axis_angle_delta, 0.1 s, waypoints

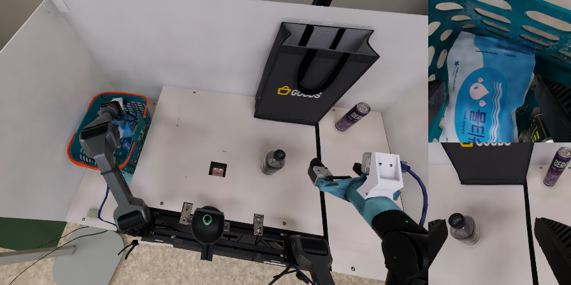R 204 -276 463, 76 4 -65, 4 -100 -2, 94. L 450 561 39, 23 21 -95, 41 -91 -10, 94. Camera 1 15 947, 41 7 -91, 16 -99 0

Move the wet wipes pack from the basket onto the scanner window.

right position: 0.0 0.0 0.0
left position: -0.2 0.1 -0.1; rotation: 0.91 0.27 -0.32 0.4
